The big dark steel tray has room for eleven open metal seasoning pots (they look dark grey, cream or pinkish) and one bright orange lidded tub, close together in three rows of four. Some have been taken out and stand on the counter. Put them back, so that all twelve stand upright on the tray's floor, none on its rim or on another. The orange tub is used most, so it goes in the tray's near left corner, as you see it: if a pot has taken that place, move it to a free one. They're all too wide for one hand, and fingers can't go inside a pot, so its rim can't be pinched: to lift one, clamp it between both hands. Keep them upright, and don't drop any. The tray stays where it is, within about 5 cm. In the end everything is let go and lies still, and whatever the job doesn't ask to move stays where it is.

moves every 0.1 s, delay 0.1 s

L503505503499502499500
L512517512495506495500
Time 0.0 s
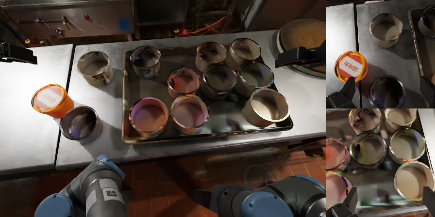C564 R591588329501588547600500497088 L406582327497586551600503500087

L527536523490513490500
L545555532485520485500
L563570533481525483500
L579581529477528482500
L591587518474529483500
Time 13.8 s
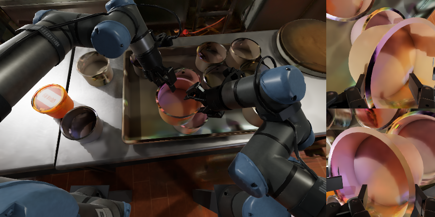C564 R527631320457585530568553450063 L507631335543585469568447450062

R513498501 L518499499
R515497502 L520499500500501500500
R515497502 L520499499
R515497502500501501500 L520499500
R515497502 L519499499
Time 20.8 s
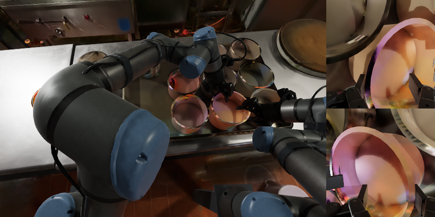C564 R587662324459584534564554445063 L568662341541584465565446445062

R498501502 L502503497
R498500502 L502502497
R498500501 L502502497
R498500501 L502502498
R498501501 L502502498
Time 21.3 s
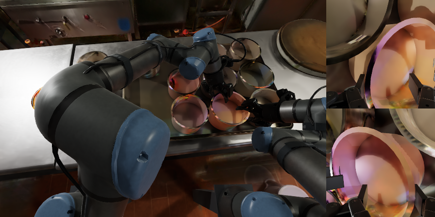C564 R587663324459584534564554445063 L568664341540584465565446445062

R499501501 L502502499
R499501501 L501501499
R499501500 L501502499
R499501500 L500502499
R499501500 L500502500
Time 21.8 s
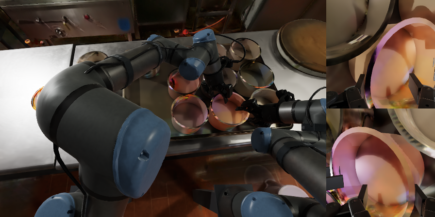C564 R587664324459584535564554445062 L568665341540584465564446445062

hold
hold
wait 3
R501500499 L499500502
R503500498 L497500503
R506494495 L493494506
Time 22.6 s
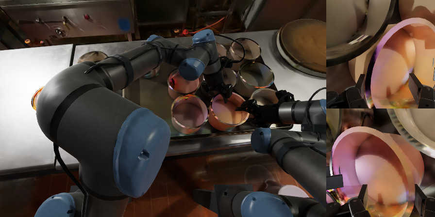C564 R587665324458584535564554445062 L568665341541584465564446445061

R508489493 L491489508
R507476494 L492476508
R505468497 L495467506
R485462502501498500500 L478462504501498500500
R466463505501496500500 L460463502501496500500
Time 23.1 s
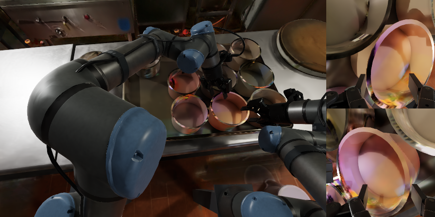C564 R589655321458584535564554445062 L564655343541584464564446446061

R451465507501494500500 L445464501501494500500
R451465507501494500500 L446465501500493500500
R451465507500493500500 L446465501500493500500
R450464507500493500500 L446465501500493500500
R451464508501493500500 L446464500500494500500
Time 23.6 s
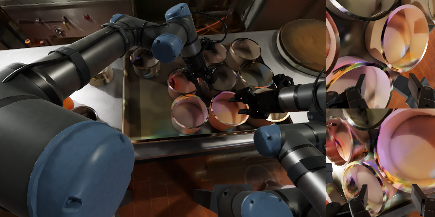C564 R567640324455584530569554452062 L540639343544584469569446452061

R451464507501494501500 L446465500500493500500
R451465507501494501500 L447465500500493500500
R450464507500494501500 L447466500500493500500
R450465507501493500500 L447465501500494500500
R450464507501493500500 L446466500500494500500
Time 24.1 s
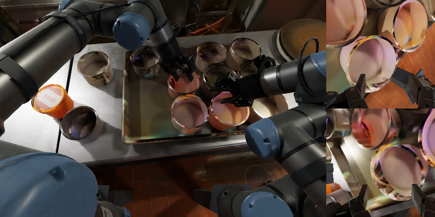C564 R545624328451583527573556460062 L517624343547584473574446460061

R450466507501493500500 L447465500501493500500
R450465507500494500500 L447466500501493500500
R468478505500496500500 L466478500500495500500
R485490502 L484490500
hold
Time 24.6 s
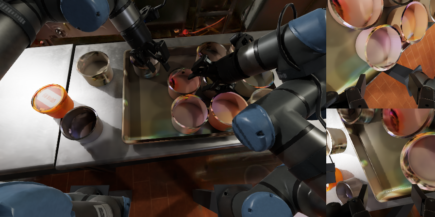C564 R528612330449583523576556466062 L499612343549584477577446466061

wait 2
L495501504
L481504512501497500500
L460509525501494501500
L437515536500491501500
L416519542500489501500
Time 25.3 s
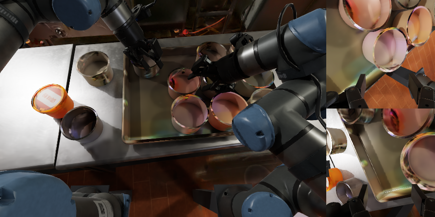C564 R528612330449583523576556466062 L487615350550584481579446470061

L397523543500487500500
L381526539500485501500
L368529531499483500500
L359530519499482500500
L355530505500482500500
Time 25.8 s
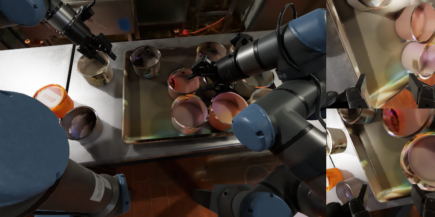C564 R528612330449583523576556466062 L434626366553585493584447490061

L356531490500483500500
L362530477500484500500
L372528467500484499500
L387525460500485499500
L404522457500487499500
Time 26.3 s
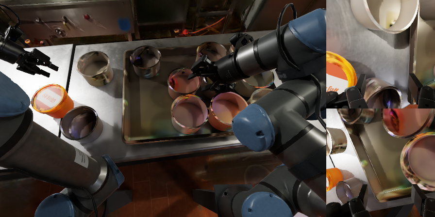C564 R528612330449583523576556466062 L370639355553584508583446513061

L423519459500490499500
L443515466500492499500
L465510477500495499500
L485505489
L497502497
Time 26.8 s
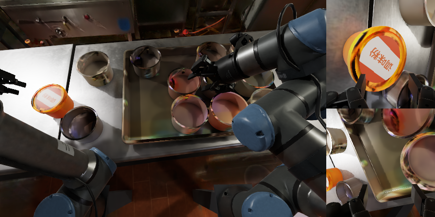C564 R528612330449583523576556466062 L350644343553584513581445520061

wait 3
R497498503
R486494510500498500500
R468487520500495501500
R448482531501492501500
R429481538501489501500
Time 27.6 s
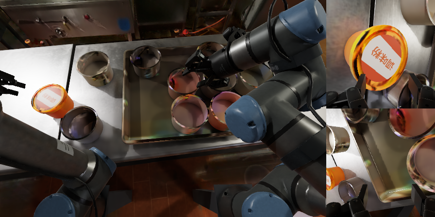C564 R518609336448583521577556470062 L350644343553584513581445521061

R412483544501487501500
R396488545501486501500
R382496544501485501500
R371507538501484501500
R363519532500483501500
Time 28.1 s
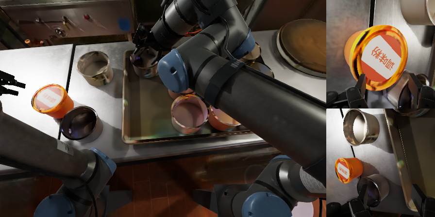C564 R471605355443582510581558488062 L350644343553584513581445521061

R360531521500483501500
R360541510501483501500
R366550499501484501500
R376556489501485502500
R390558482500486501500
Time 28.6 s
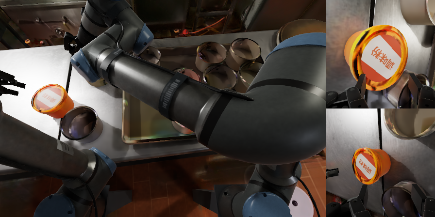C564 R410623360441581496580559509062 L350644343553584513581445521061

R406556477500488501500
R425548477500490501500
R446539480500493501500
R467524487500495501500
R485511494
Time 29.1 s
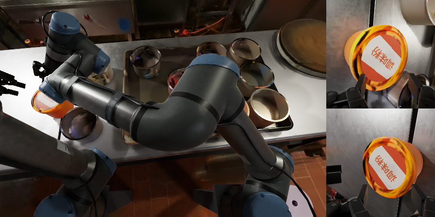C564 R379644350441580488577560520062 L350644343553584513581445521061

R496503498
hold
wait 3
R500506500 L499506500
R499512500 L499512500
R499517500 L498517500
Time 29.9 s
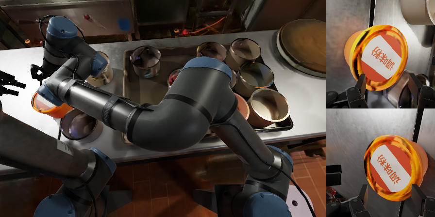C564 R378646350441579487577561521062 L350646343554584513581445521061

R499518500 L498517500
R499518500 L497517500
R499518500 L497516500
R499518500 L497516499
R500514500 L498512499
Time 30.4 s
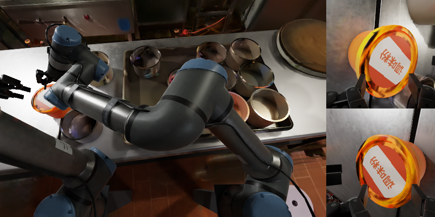C564 R377653350441579487577561521062 L350653343554584513581445521061

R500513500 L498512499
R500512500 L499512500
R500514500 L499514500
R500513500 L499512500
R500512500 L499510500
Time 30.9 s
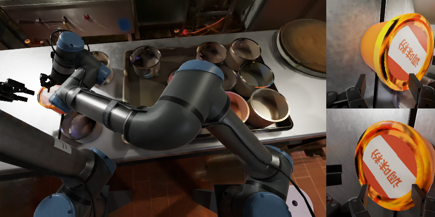C564 R377659350441579487577561521062 L350659343553584513581445521061

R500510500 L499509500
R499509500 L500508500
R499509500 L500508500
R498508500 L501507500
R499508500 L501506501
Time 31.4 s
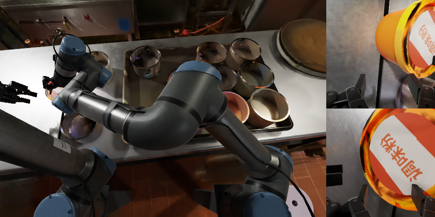C564 R376661350440579487576561521062 L350663343553584513581445521061

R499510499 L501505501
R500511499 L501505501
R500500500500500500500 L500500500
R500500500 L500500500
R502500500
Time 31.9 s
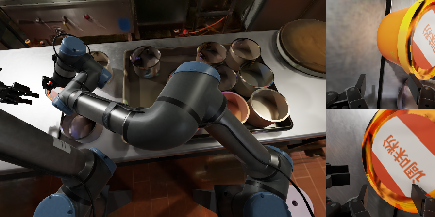C564 R376661350440579488576561521062 L350664343554583512581445521061

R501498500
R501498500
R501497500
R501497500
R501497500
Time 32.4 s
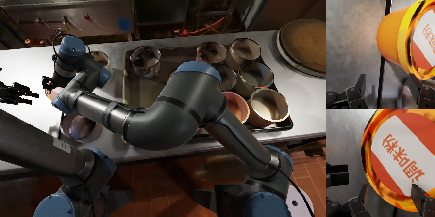C564 R376661350440579487576561521062 L350664343553584513581445521061

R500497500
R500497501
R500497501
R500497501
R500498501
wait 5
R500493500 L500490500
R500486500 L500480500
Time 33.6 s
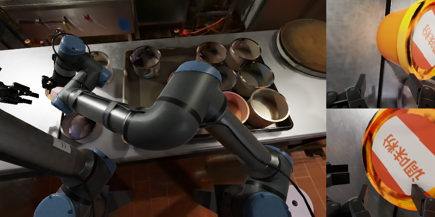C564 R376660350440579487576561521062 L350664343553584513581445521061

R512475514 L510467514
R524469527 L520463528
R534464538500500499500 L530459539
R534464538 L530459539
R521477525 L519474525
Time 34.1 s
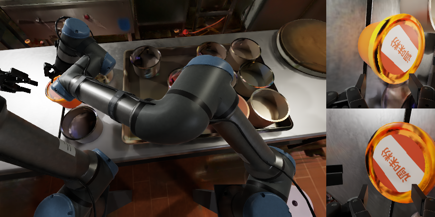C564 R386647361441580488577560521062 L358647354553584513581445521061

R509490511 L509489511
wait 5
R500507499 L500506501
R501513500 L500512501
R501518501 L501517502
R501520502 L501518501
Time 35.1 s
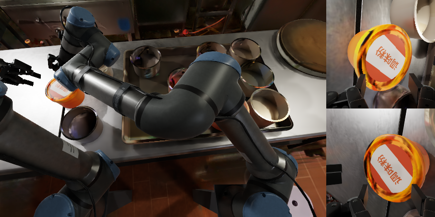C564 R388648364440579488577561521062 L360648357553584513581445520061

R501520502 L501518502
R502521502 L501518501
R502521502 L501518502
R502515502 L502512501
R501514502 L501512501
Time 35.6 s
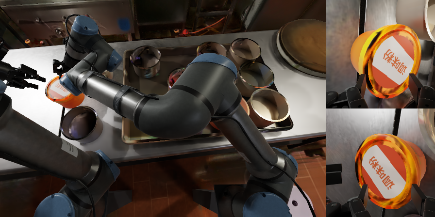C564 R388654364440579488577561521062 L361655358553584513581445521061

R501514502 L501512500
R501517501 L501515500
R502515501 L501513500
R502514501 L501512500
R501513501 L500511501
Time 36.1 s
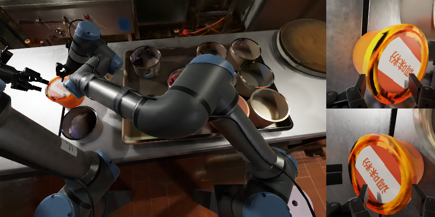C564 R388659364440579488577561521062 L361659358553584513581445521061

R500513501 L501510501
R500512501 L502509501
R500511500 L503508501
R499510500 L503508501
R499509500 L503507501
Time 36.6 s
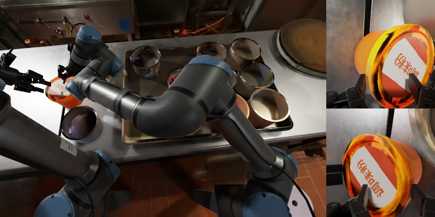C564 R388662365440579488577561521062 L361663358553584513581445520061

R499509500 L503507500
R499505500 L502505500
R499505500 L502504500
R499506500 L502504501
R498506500 L502505501
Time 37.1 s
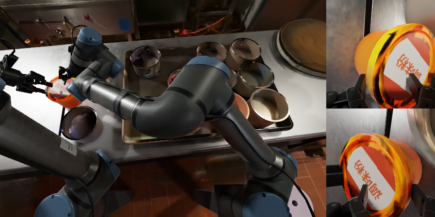C564 R388664364441579487577561521062 L362664358553584513581445521061

R498506500 L502505501
R498504500 L502504500
R499504500 L503503501
R498503500 L503502501
R498503499 L503501501
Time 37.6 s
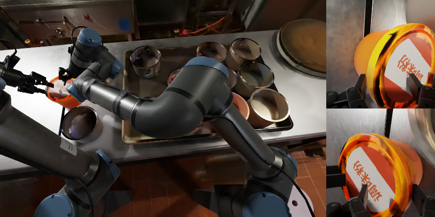C564 R387665364441579488577561521062 L363665358553584513581445520061

R497502499 L503501501
R498502499 L504501501
R497502499 L504501501
R498502499 L504501501
R497502499 L503500501
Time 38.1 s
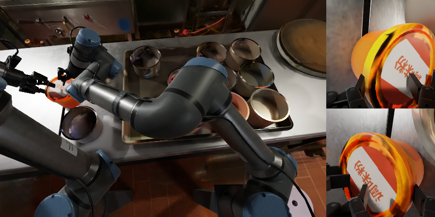C564 R386665364441579488577561521062 L363666358553584513581445521061

R497502498 L504500501
R496502498 L504500501
R497502497 L504499501
R497502497 L504499501
R498502496 L504499501
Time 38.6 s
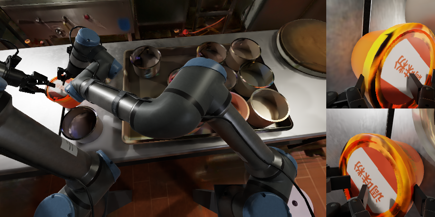C564 R386665364441580488577560521062 L364666359553584513581446521062

R497502496 L504500501
R497502496 L504500501
R497501496 L504500501
R498501496 L504500501
R498502496 L504500501
R498500496 L504498501
R497497496 L504497501
R497494496 L504493501
R497490496 L504491501
R497481497 L503483501
R497474497 L503478501
R497463498 L503467501
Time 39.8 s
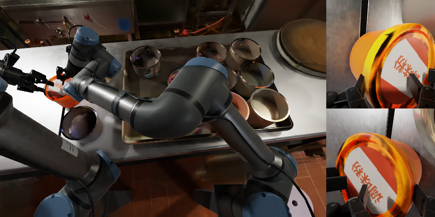C564 R386661364441580488577560521062 L364661359553584513581446521062

R497456497 L503461501
R497450498 L503455501
R497450498 L503455501
R497451498 L503455501
R497451497 L504455501
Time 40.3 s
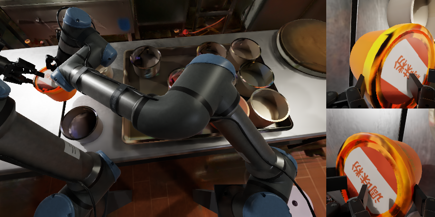C564 R386643364441580488577560521062 L364642359553584513581446521062

R497459497 L504463501
R497467497 L504470501
R497481497 L504485501
R497489497 L504492501
R497495497 L504499501
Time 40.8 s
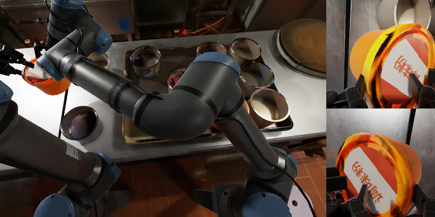C564 R386632364441580488577560521063 L363631359553584513581446521062

R497496497 L504499501
R497496497 L504500501
R497496497 L504499501
R497496497 L504499501
R497496497 L504499501
R503496496 L510499498
R508496494500498500500 L515499496499499499500
R513496493 L520500495500498499500
R513495493500497500500 L520500496500497499500
R514496493 L520499495
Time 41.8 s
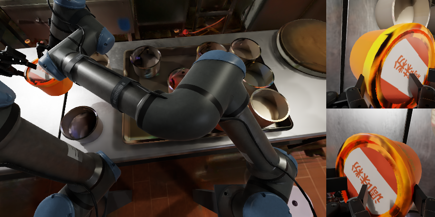C564 R390631363442581487578559522063 L368631357553584514581446523062

R514495493500497501500 L519498495500498500500
R514496493500497501500 L519499495
R512496494500497501500 L517499496500498500500
R511497495 L517499496
R512497495500498501500 L518499496500498499500
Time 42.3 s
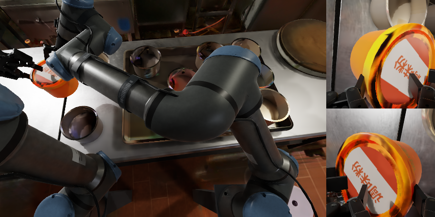C564 R396631361443581485577559524063 L374631354551584515581446525062

R514497494 L519500496
R514496494500497501500 L519500496500498499500
R513496494500497501500 L519499495500498499500
R513496494501497501500 L519499495
R514497493500497500500 L519499495501498499500
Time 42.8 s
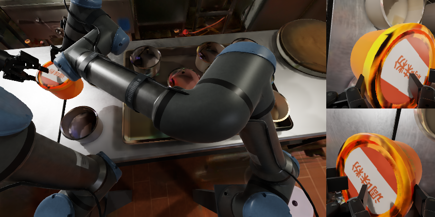C564 R403631359443581483576559527063 L381631351551584516580446528062

R512497494 L518500496
R512497495 L518499496500498500500
R512497494500498501500 L518499496500498500500
R513497493501497501500 L519499495
R513497493500497501500 L519500495500498499500
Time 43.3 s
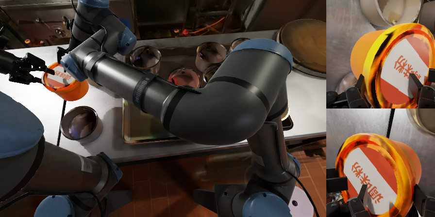C564 R409631357444581481576559529063 L388631349550585518579447530062

R514497493500497501500 L519500496
R513496494 L519499496500498499500
R513497493500497501500 L519499495501498499500
R512497494 L517499496
R512497494500497500500 L518500496500498499500
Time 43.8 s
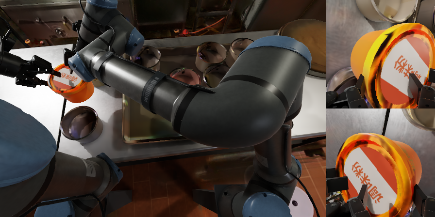C564 R416631355445581480575559531063 L395631346550584520578446532062

R512497494 L518500496
R513497494500497500500 L519499495500498499500
R514498493 L519499495501498499500
R513497493500497501500 L519499495
R514498493 L519500495500498500500
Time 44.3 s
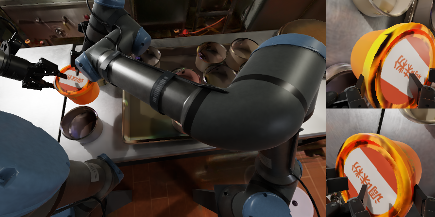C564 R423631353446581478574558533063 L402631344549584521577446535062

R513497494500497501500 L518499495500498500500
R512497494 L517499496
R511497494500497501500 L517499496500498499500
R513498494 L518500496
R514498493500497501500 L519500495500498499500
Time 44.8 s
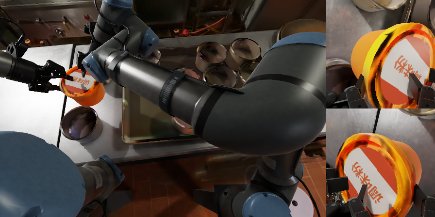C564 R429631351447581477573558536063 L408631341548585522576447537062

R514497493 L519500495501498499500
R513497494500497500500 L518499495
R513497494 L518499495501498499500
R513498494500497500500 L518499496
R512498494 L517500496500498500500
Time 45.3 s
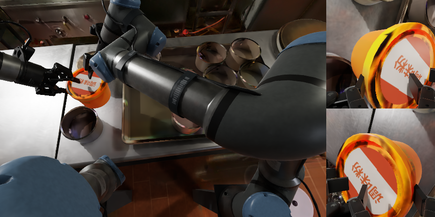C564 R436631349448582475572557538063 L415631338548584524575446539062

R512498494500497501500 L517499496
R512498493 L517499495500498499500
R513498493500497501500 L518500495500498499500
R514498493 L518500495
R514498494500497500500 L519500496501498500500
